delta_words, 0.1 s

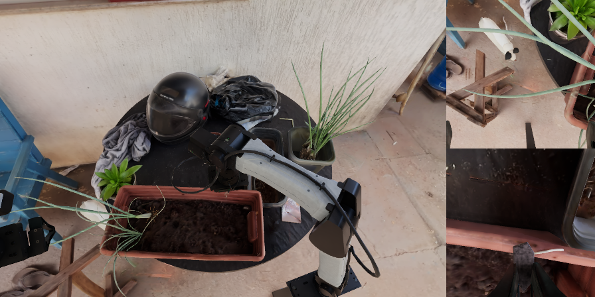R 14 614 296, 2 99 12, 99 -4 13, 12. L -414 490 117, -15 88 44, 95 1 31, 98. Camera 800, 0 82 58, 100 0 0

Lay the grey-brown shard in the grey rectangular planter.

R right 28 up 13 away 11 cw 2 tipleft 2 close 12 L right 0
